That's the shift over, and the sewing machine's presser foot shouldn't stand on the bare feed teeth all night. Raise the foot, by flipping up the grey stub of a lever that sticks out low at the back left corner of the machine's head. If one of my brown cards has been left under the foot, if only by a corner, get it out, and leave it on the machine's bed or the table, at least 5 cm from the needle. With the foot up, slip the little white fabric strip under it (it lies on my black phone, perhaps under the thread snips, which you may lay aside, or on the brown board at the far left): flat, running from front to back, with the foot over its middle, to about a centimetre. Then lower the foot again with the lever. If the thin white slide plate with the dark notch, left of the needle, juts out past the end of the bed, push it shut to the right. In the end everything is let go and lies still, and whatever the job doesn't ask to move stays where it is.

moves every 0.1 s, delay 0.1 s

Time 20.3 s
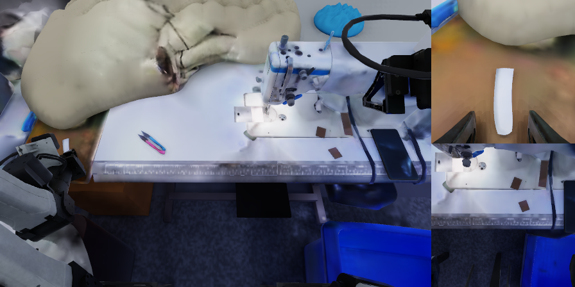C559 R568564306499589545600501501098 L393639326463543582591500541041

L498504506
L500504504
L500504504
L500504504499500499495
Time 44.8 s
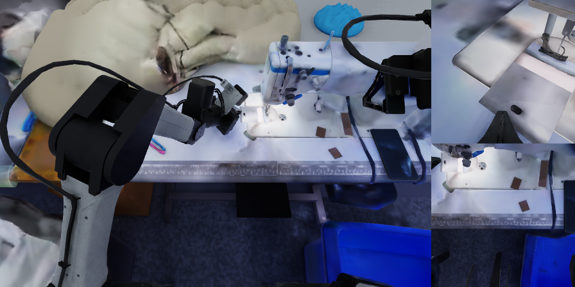C559 R568564306499589545600501501098 L519639361569549553560503420000

L523503493498506497500
L523503493499506497500
L523503493499506497500
L523503493499506497500
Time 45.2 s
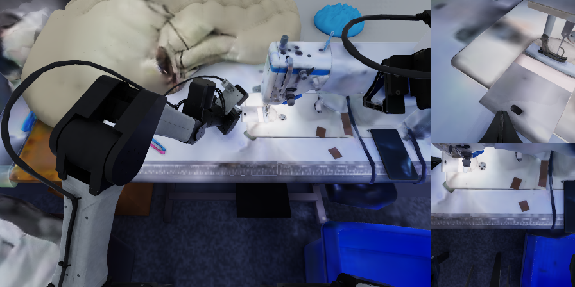C559 R568564306499589545600501501098 L520639361569548553560503420000

L519503493498505497500
L512503493498504498500
L507503494498503498500
L507503495499503498500
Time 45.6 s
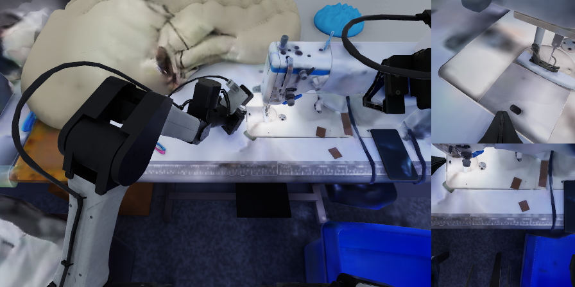C559 R568564306499589545600501501098 L523639361571548552559502419000

L507503494499504498500
L507503494499504499500
L507503494499504499500
L507503494499504499500
L507503494499504499500
L507503494499504499500
L507503494499504499500
L507503495499504499500
L506493494499504499500
L504482494499504499500
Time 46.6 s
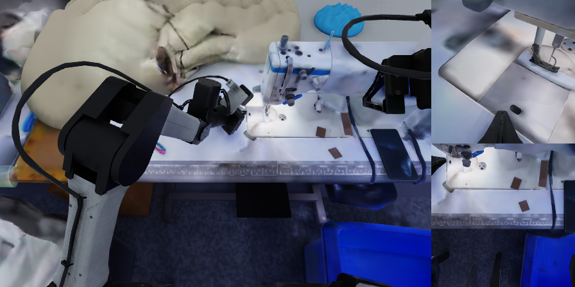C559 R568564306499589545600501501098 L523639361571548552559502419000

L498473494500503497517
L492462494503502495517
L486461494505501493532
L483459497507500492522
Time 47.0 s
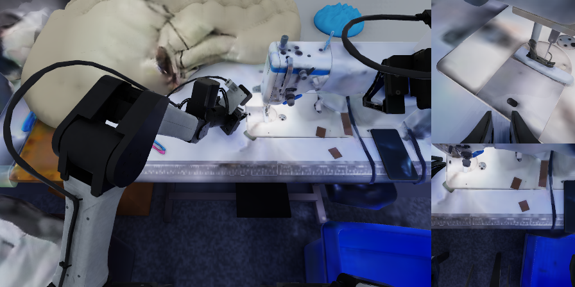C559 R568564306499589545600501501098 L522638358572550549557498418027

L479457502509499491531
L475457506510497491521
L479459508509497493510
L481461507508497494521
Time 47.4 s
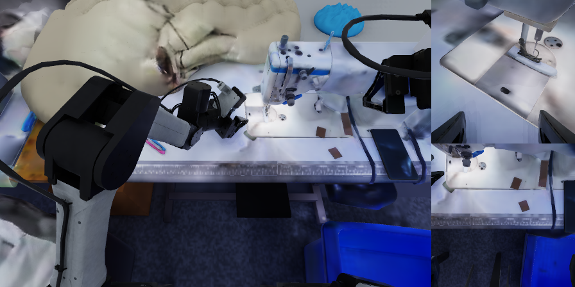C559 R568564306499589545600501501098 L518636356574544551558497418058

L482461507509497494521
L481460507509497493510
L483462508509497494500
L484463508508497495519
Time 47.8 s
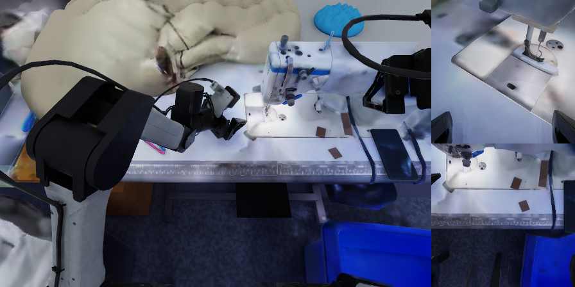C559 R568564306499589545600501501098 L515634356575541552559497419079

L484463507509498495519
L483462507509497495509
L482462507509497494500
L484463507509497495500
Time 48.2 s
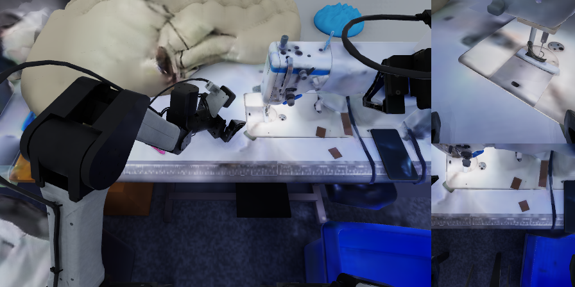C559 R568564306499589545600501501098 L513633356575539554559496420097

L487465507508498496500
L489466507508498497500
L490466508508498497500
L490466508508498497500
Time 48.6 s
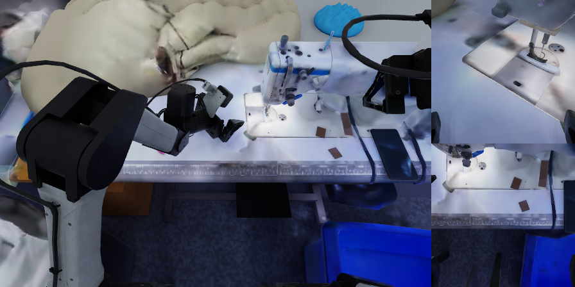C559 R568564306499589545600501501098 L512632356575538554560496420097

L490466508508498497500
L492470507507498497500
L496480504505499498500
L498493500
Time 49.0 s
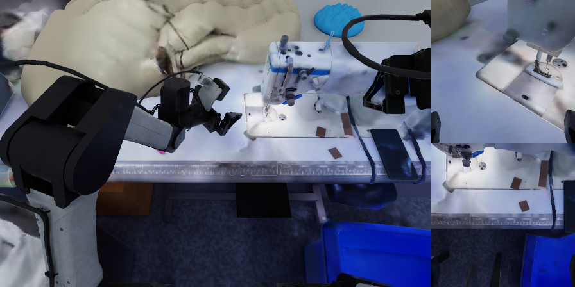C559 R568564306499589545600501501098 L510625358575532558561499421097

hold
hold
hold
hold
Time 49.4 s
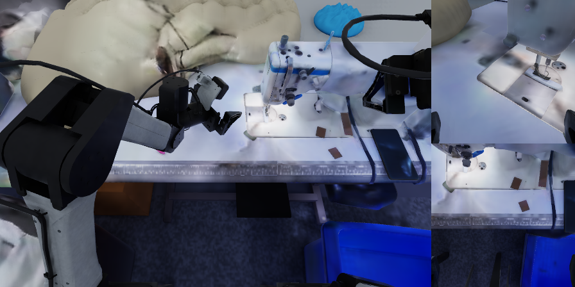C559 R568564306499589545600501501098 L510624358575531558561500421097

hold
hold
hold
hold
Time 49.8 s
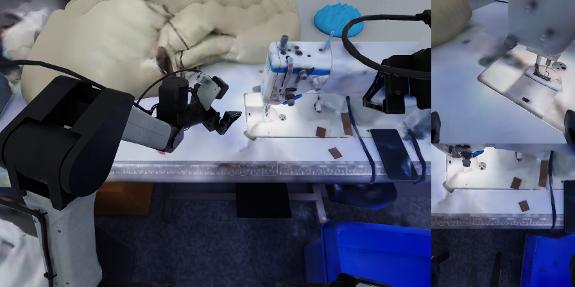C559 R568564306499589545600501501098 L509624358575531558561500421097

hold
hold
hold
hold
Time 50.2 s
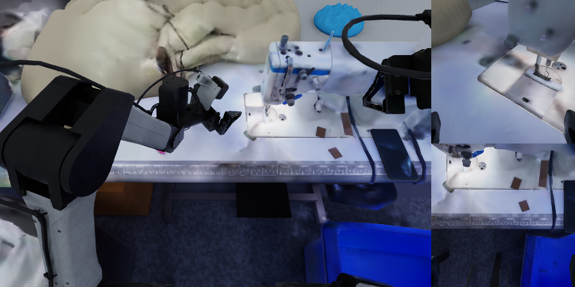C559 R568564306499589545600501501098 L509624358575531558561500421097

hold
hold
hold
hold
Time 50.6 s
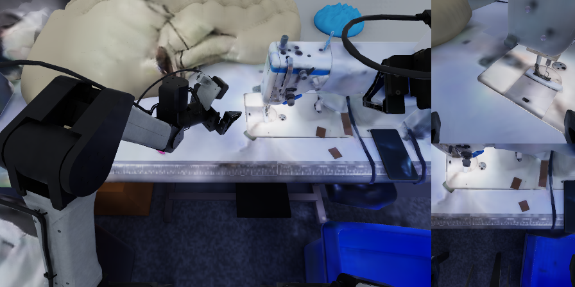C559 R568564306499589545600501501098 L509624358575531558561500421097

done
